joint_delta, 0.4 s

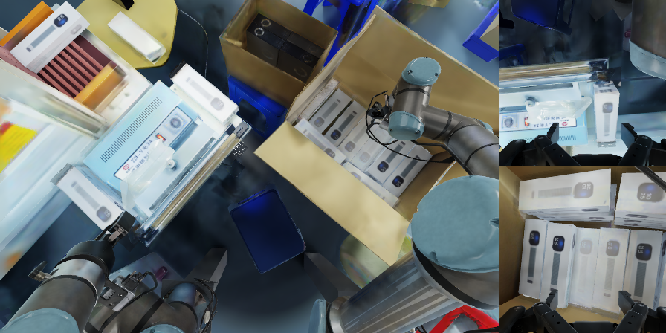R joints 74 -47 94 -133 -105 17, 627 -388 -69, -14 -22 -96, 52 81 -27, 88. L joints 56 -147 136 -82 -65 -80, 258 393 250, 30 32 -90, -73 68 0, 88. Camera 343 73 780, 14 3 -99, 5 -100 -2

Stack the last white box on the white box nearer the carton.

R441584557373458512500
